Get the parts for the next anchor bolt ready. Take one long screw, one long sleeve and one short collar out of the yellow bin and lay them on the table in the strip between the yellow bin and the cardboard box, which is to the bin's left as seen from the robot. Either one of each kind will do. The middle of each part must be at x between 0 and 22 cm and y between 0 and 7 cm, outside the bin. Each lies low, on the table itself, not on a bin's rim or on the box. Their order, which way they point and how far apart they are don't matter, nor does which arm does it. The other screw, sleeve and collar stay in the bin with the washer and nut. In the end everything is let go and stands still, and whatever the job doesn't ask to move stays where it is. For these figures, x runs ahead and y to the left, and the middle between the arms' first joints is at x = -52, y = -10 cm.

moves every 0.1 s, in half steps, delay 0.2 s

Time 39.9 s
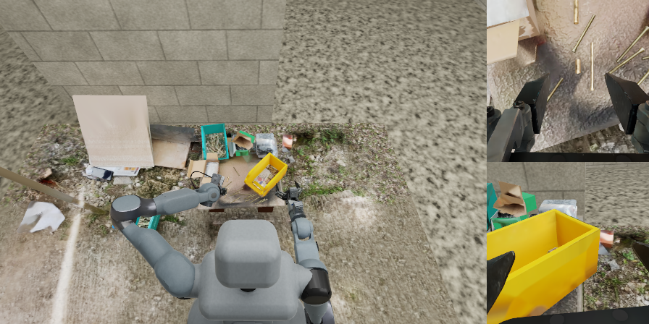C558 R558812415485525596599499516102e579808253 L468830410507586550596508473049e389731333

hold
hold
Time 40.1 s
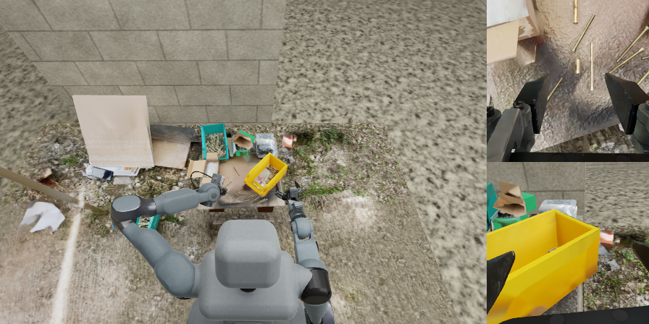C558 R558812415485525596599499516102e579808253 L469830410507586550596508473049e389731333

done
